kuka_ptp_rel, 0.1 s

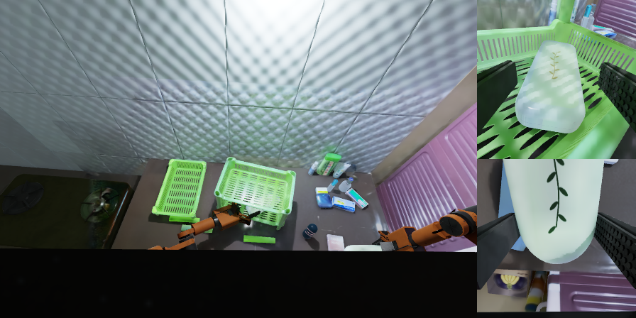R joints 97 -35 -107 -98 55 88 -71, 219 -522 119, -1 1 -100, 100 -4 -1, 66. L joints -89 -97 136 -45 30 -25 -28, 431 -72 67, 47 -83 -29, -84 -53 16, 71. Torso joints 197. Base. Camera 57 0 944, 59 0 -81, 1 -100 0

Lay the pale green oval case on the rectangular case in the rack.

R: PTP_REL {A1 1.32, A2 -0.62, A3 -0.19, A4 -2.09, A5 0.00, A6 2.57, A7 0.71}
R: GRIP(58.8)
L: PTP_REL {A1 1.22, A2 2.13, A3 0.82, A4 -4.16, A5 0.34, A6 1.77, A7 -1.50}
L: GRIP(72.6)
